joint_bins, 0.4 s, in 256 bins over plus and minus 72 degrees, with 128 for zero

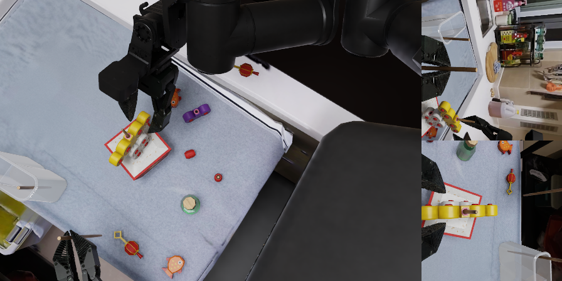R joints -31 -35 44 -112 13 49 74, 411 -66 185, -1 51 -86, 100 0 -1, 44. L joints 41 27 8 -128 20 1 -24, 369 177 259, 81 -56 -18, -57 -82 -1, 5. Camera 176 27 926, 12 -19 -97, -84 -55 0

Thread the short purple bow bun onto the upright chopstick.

140 118 115 110 125 143 125 119 128 128 128 128 128 128 128 0
